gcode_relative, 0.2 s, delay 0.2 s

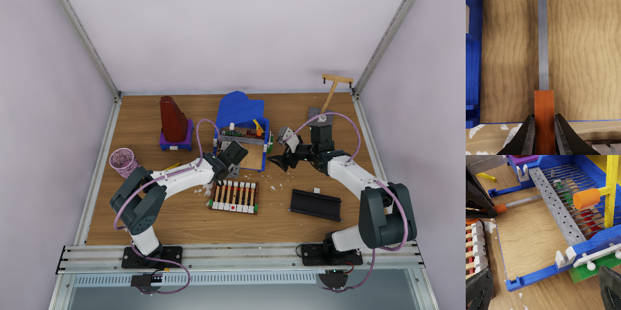R 339 -127 151, 40 76 -51, 88 -47 -2, 80. L 319 46 79, 54 -8 -84, -16 -99 0, 14. Camera -146 26 968, 50 0 -87, -1 -100 -1

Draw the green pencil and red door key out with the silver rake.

T1 G91 G1 X0.0 Y0.0 Z0.0 A0.0 B0.0 C0.0 S80.3
T2 G91 G1 X-11.2 Y1.7 Z-0.2 A0.0 B0.2 C0.4 S0.0
